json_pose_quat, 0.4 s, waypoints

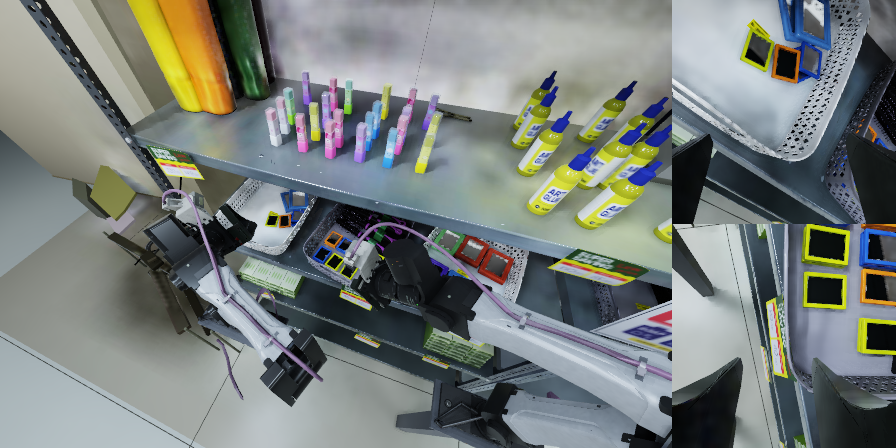R 153 30 125, 25 74 -63, 97 -18 17, 46. L 165 384 161, 89 24 -38, 42 -76 51, 87. Camera -120 1 700, 58 22 -79, 35 -94 0
{"right": {"position": [0.153, 0.030, 0.125], "rotation": [0.213, -0.671, -0.604, -0.374], "gripper": 0.046}, "left": {"position": [0.165, 0.384, 0.161], "rotation": [0.088, 0.759, 0.339, 0.549], "gripper": 0.087}}

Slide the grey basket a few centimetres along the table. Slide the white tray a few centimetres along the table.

{"right": {"position": [0.175, 0.134, 0.122], "rotation": [0.212, -0.669, -0.610, -0.367], "gripper": 0.045}, "left": {"position": [0.184, 0.379, 0.140], "rotation": [0.030, 0.822, 0.089, 0.561]}}
